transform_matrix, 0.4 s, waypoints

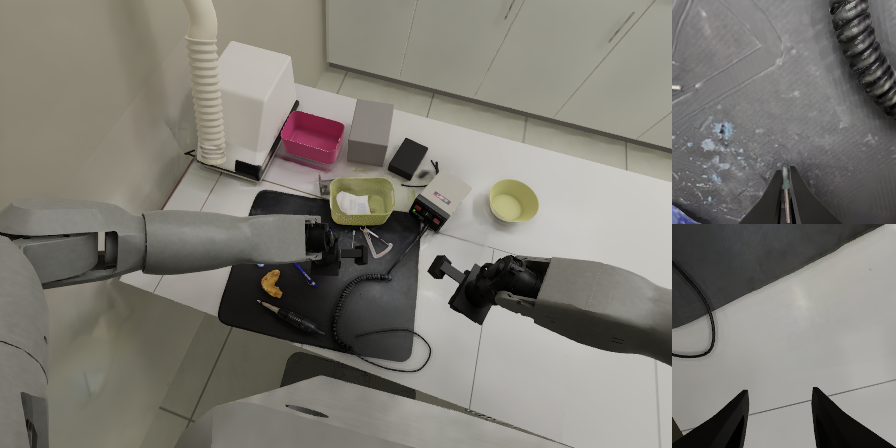R 352 -166 142, 3 9 -100, 93 -38 0, 40. L 398 137 16, 4 -17 -99, -98 -19 -1, 5. Base. Head 14 66. Camera 145 72 878, 40 9 -91, 23 -97 1
right matrix: 0.376 0.926 0.033 0.352 0.922 -0.377 0.091 -0.166 0.097 -0.004 -0.995 0.142; gripper: 0.040
left matrix: 0.190 -0.981 0.042 0.398 -0.967 -0.194 -0.166 0.137 0.171 -0.009 -0.985 0.016; gripper: 0.005
base: 0.000 0.000 0.000
head: 0.248 1.148

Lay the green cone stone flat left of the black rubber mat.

right matrix: 0.376 0.926 0.035 0.352 0.921 -0.378 0.091 -0.166 0.097 -0.002 -0.995 0.142
left matrix: 0.184 -0.983 -0.009 0.377 -0.967 -0.180 -0.178 0.146 0.173 0.042 -0.984 0.031; gripper: 0.000
